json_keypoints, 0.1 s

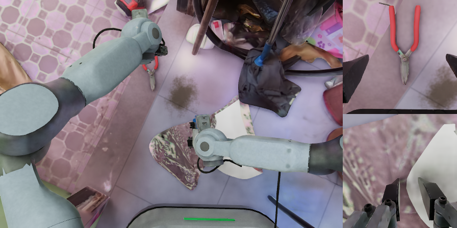R 279 21 77, 2 3 -100, 12 -99 -3, 25. L 583 210 192, 15 2 -99, 14 -99 0, 92. Camera 297 136 1113, 8 -1 -100, 2 -100 2
{"right": {"points": [277.4, 17.4, 196.8, 276.6, 43.2, 77.5, 282.2, -1.4, 76.3]}, "left": {"points": [565.4, 207.8, 310.4, 591.1, 154.5, 191.9, 575.7, 265.8, 191.7]}}

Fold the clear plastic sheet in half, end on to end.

{"right": {"points": [276.0, 17.5, 195.2, 275.7, 43.6, 75.9, 280.4, -1.7, 74.7]}, "left": {"points": [565.5, 207.5, 310.4, 591.1, 154.4, 191.8, 575.8, 265.4, 191.7]}}
